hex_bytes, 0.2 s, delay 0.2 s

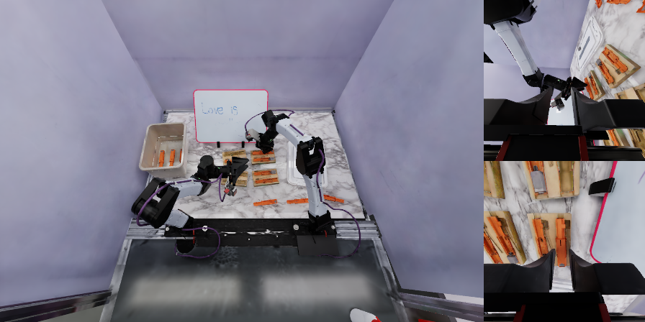R 120 906 591, -42 91 -4, -8 1 100, 31. L 18 775 422, 99 7 8, -5 99 -14, 44. Camera 957, 0 87 49, 100 0 0

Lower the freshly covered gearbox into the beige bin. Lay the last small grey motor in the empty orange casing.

59479469475188195344D6637D09796896584BC7C2
